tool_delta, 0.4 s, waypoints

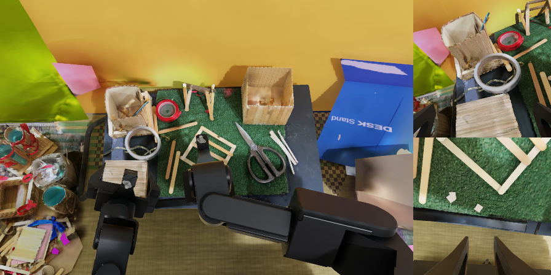R 14 765 241, 0 98 18, 99 -2 14, 26. L -167 728 268, -3 36 93, 95 31 -9, 99. Camera 846, 1 90 44, 100 -2 0

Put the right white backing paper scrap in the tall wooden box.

R499491540498496506499 L500500500
